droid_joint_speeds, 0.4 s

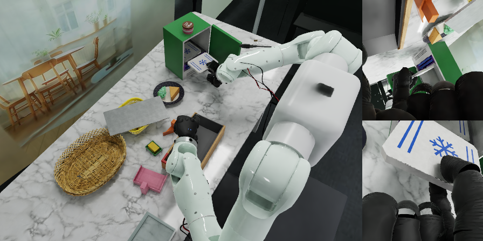R joints -68 -36 37 -106 118 -49 -74, 461 -350 118, 81 -59 -4, 4 -1 100, 7, tips 12 -132 194, 5 -151 185, -9 -130 105, 7 -131 92, 23 -123 99. L joints 92 -50 -55 -111 90 -22 9, 340 5 123, 14 -41 -90, 60 -69 41, 58, tips -43 109 208, -44 184 193, -21 130 100, -12 126 86, 11 123 92. Camera 24 545 1079, 32 -48 -82, -83 -55 0

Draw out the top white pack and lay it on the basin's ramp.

[-0.06, 0.05, -0.03, -0.15, -0.07, -0.12, -0.06, 1.00, 0.000, 0.000, 0.000, 0.000, 0.000, 0.000, 0.000, 0.000, 0.000, 0.000, 0.000, 0.000, 0.000, 0.000, 0.000, 0.00, 0.00, 0.00, 0.00, 0.00, 0.00, 0.00, 0.37, 0.000, 0.000, 0.000, 0.000, 0.000, 0.000, 0.000, 0.000, 0.000, 0.000, 0.000, 0.000, 0.000, 0.000, 0.000]
